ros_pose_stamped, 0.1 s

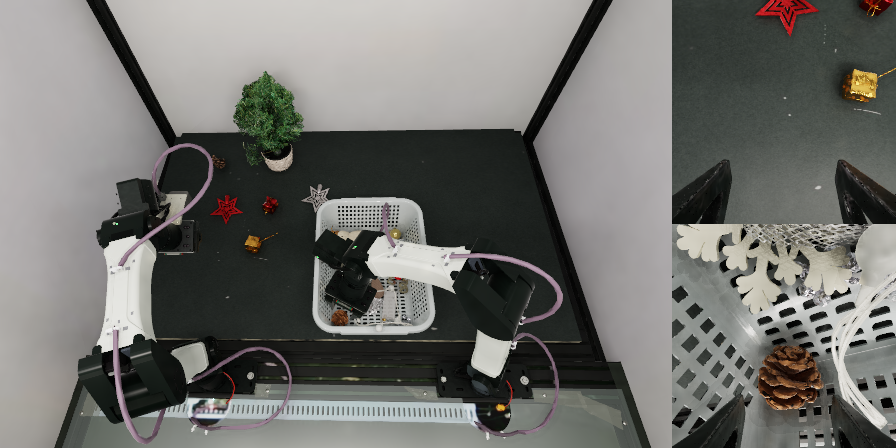R 141 8 58, -18 22 -96, -43 -89 -13, 45. L 261 361 186, 48 -1 -88, 0 -100 1, 55. Camera -182 -16 941, 54 4 -84, 2 -100 -4
right_pose: {position: {x: 0.1408, y: 0.0076, z: 0.0583}, orientation: {x: -0.967, y: 0.213, z: 0.111, w: 0.090}}
right_gripper: {position: 0.0452}
left_pose: {position: {x: 0.2609, y: 0.3607, z: 0.1856}, orientation: {x: 0.969, y: 0.003, z: 0.246, w: 0.005}}
left_gripper: {position: 0.0547}

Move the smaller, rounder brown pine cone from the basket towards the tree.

right_pose: {position: {x: 0.1382, y: 0.0074, z: 0.0504}, orientation: {x: -0.967, y: 0.213, z: 0.110, w: 0.090}}
right_gripper: {position: 0.0457}
left_pose: {position: {x: 0.2628, y: 0.3607, z: 0.1875}, orientation: {x: 0.967, y: 0.002, z: 0.253, w: 0.003}}
left_gripper: {position: 0.0546}
